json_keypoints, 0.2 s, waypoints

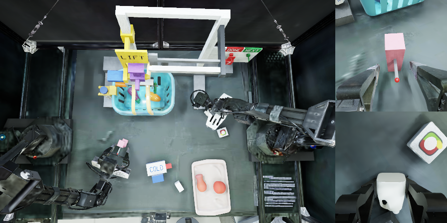R 106 -244 17, -3 -5 -100, -85 52 0, 38. L -38 167 39, 81 -32 -50, -37 -93 0, 49. Camera 1 -1 899, 14 -3 -99, 0 -100 3
{"right": {"points": [109.6, -238.4, 136.8, 130.5, -259.5, 17.0, 80.8, -228.9, 17.1]}, "left": {"points": [-134.8, 204.7, 98.6, -50.5, 134.8, 38.7, -25.5, 198.6, 38.7]}}

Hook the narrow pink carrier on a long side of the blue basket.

{"right": {"points": [109.7, -237.1, 137.8, 114.2, -248.2, 18.0, 97.2, -237.8, 18.1]}, "left": {"points": [-127.7, 202.8, 94.2, -43.7, 132.0, 34.7, -18.2, 197.2, 34.3]}}
